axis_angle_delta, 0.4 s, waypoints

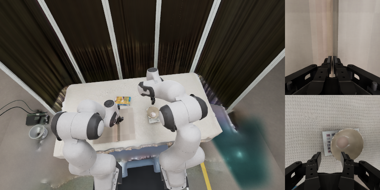R 495 -140 150, -17 -1 -98, -98 -4 17, 42. L 365 171 45, 0 0 -100, 5 -100 0, 6. Camera -156 -42 1256, 54 -1 -84, -7 -100 -3

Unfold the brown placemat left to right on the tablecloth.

right position: 0.0 0.0 0.0; rotation: -0.20 0.98 -0.05 0.1
left position: 0.0 0.1 -1.2; rotation: -0.75 0.13 -0.65 0.1; gripper: 5.4
